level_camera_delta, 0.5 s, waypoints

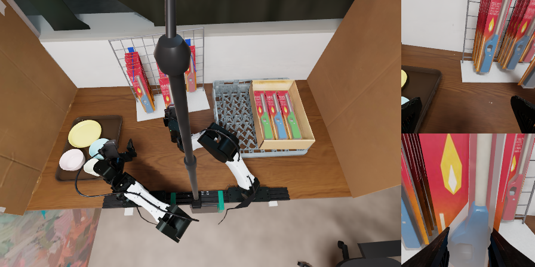R -156 792 604, -20 -2 98, 98 0 20, 36. L -372 776 393, -10 13 99, 99 -12 11, 91. Camera 976, -1 87 49, 100 1 0

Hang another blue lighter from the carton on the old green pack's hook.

R494501513500500500464 L500500500500500500500
